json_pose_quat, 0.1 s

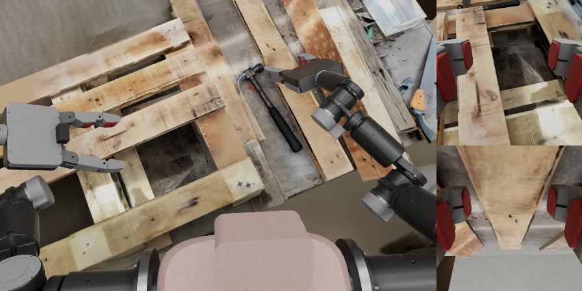R 687 -199 31, 60 21 -77, -31 95 2, 106. L 368 301 243, 10 -76 -64, -99 -12 -2, 106. Camera 34 49 1213, 31 -1 -95, -5 -100 -1
{"right": {"position": [0.687, -0.199, 0.031], "rotation": [0.335, -0.146, 0.929, 0.062], "gripper": 0.106}, "left": {"position": [0.368, 0.301, 0.243], "rotation": [0.274, 0.674, -0.605, 0.322], "gripper": 0.106}}

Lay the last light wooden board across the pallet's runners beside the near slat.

{"right": {"position": [0.687, -0.198, 0.026], "rotation": [0.332, -0.146, 0.930, 0.061]}}
